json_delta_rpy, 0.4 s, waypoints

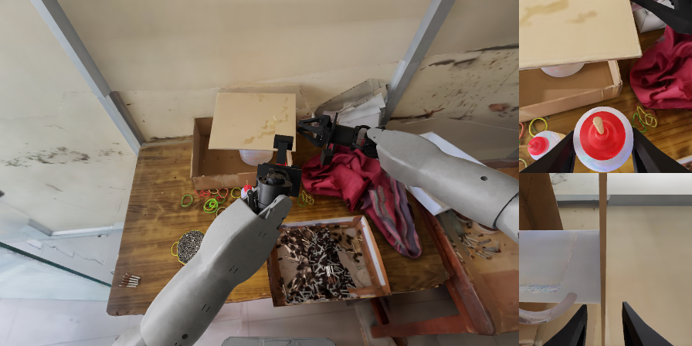R 692 -51 231, 29 96 0, 0 0 100, 28. L 538 15 219, 71 -13 -69, -17 -99 1, 43. Base. Head 0 57. Camera 161 60 783, 56 2 -83, 1 -100 -2

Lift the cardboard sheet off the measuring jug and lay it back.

{"right": {"position": {"x": 7.2, "y": 30.2, "z": 3.8}, "rotation": {"roll": 0.1, "pitch": -0.1, "yaw": 0.3}, "grip": 0.00}, "left": {"position": {"x": 0.0, "y": -0.4, "z": -0.6}, "rotation": {"roll": -0.1, "pitch": 0.1, "yaw": 0.0}, "grip": 0.35}, "base": {"forward": 0.0, "left": 0.2, "turn_left": 0.0}}
